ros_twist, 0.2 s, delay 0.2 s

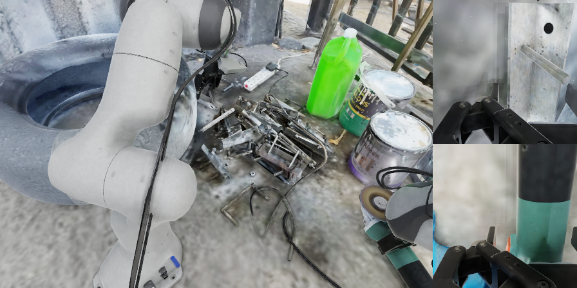R 391 -165 32, 6 7 -100, -80 60 0, 85. L 550 620 27, -39 8 -92, -92 0 40, 75. Camera -117 5 717, 53 43 -73, 63 -77 0

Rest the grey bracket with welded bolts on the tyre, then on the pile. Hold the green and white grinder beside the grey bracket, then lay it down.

right_twist: {linear: {x: -0.001, y: 0.004, z: 0.000}, angular: {x: 0.00, y: 0.00, z: 0.00}}
right_gripper: {position: 0.024}
left_twist: {linear: {x: 0.000, y: 0.000, z: 0.000}, angular: {x: 0.00, y: 0.00, z: 0.00}}
left_gripper: {position: 0.017}
